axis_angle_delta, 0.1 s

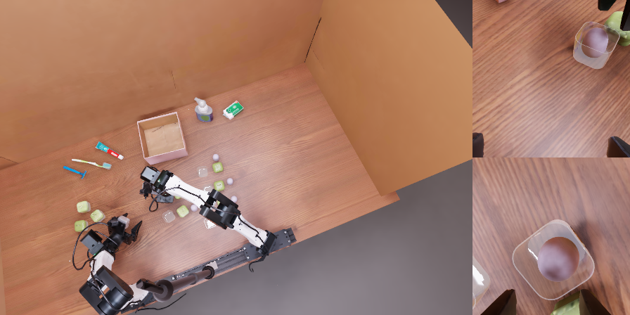R 350 77 70, 1 23 -97, 92 -38 -8, 35. L 301 238 74, 57 -66 -50, -74 -67 4, 69. Camera 3 -113 1429, 28 -11 -95, -37 -93 0

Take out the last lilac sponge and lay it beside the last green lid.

right position: 0.9 0.6 0.8; rotation: -0.45 -0.31 -0.84 7.7; gripper: 2.8
left position: 0.2 0.6 3.3; rotation: -0.46 -0.87 0.18 5.9; gripper: 7.0
